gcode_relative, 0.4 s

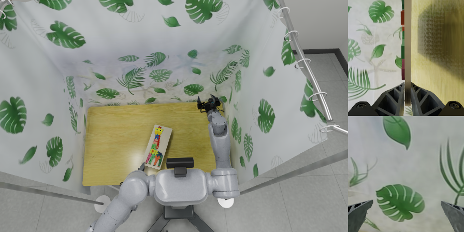R 560 -190 324, 96 15 -25, 15 -99 -1, 78. L 203 233 75, 96 -27 -9, -8 3 -100, 6. Camera -129 26 1401, 46 -1 -89, -4 -100 -1

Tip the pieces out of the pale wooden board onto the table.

T2 G91 G1 X27.6 Y-8.0 Z0.3 A-0.3 B0.9 C-6.5 S0.0
